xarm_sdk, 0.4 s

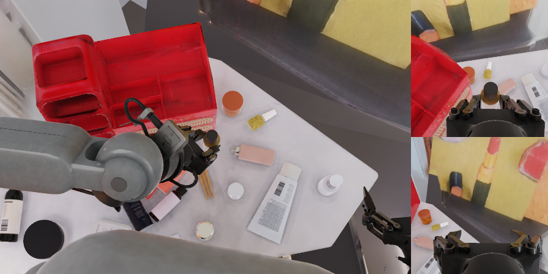R 303 -336 240, 80 20 -56, 26 -97 2, 89. L 341 -2 205, 45 -36 -82, -61 -79 1, 33. Camera 108 -32 1107, 26 5 -97, 18 -98 0
right.set_servo_cartesian([303.2, -335.7, 240.0, 178.1, -55.7, 16.5])
right.set_gripper_position(850)
left.set_servo_cartesian([340.8, -2.0, 205.0, 179.3, -35.0, -37.2])
left.set_gripper_position(312)

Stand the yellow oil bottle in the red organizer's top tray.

left.set_servo_cartesian([399.1, 35.4, 263.0, 180.1, -36.2, -34.2])
left.set_gripper_position(178)
